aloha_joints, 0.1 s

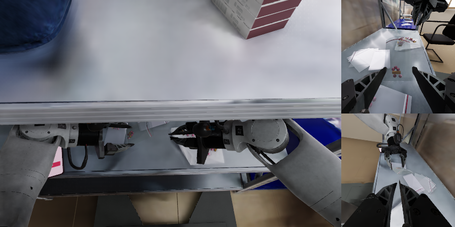R joints -92 -52 60 -98 -1 1 47, 331 -20 118, 21 81 -54, 97 -14 17, 12. L joints 83 -74 -92 -60 14 -17 -80, 366 117 44, 15 -86 -49, -98 -19 3, 67. Camera 116 7 668, 47 -4 -88, -3 -100 3
[1.456, -1.293, -1.611, -1.039, 0.242, -0.304, -1.389, 0.81, -1.602, -0.901, 1.055, -1.719, -0.013, 0.021, 0.817, 0.15]

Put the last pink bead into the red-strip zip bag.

[1.549, -1.239, -1.592, -1.197, 0.249, -0.118, -1.272, 0.65, -1.602, -0.901, 1.055, -1.719, -0.013, 0.021, 0.817, 0.16]
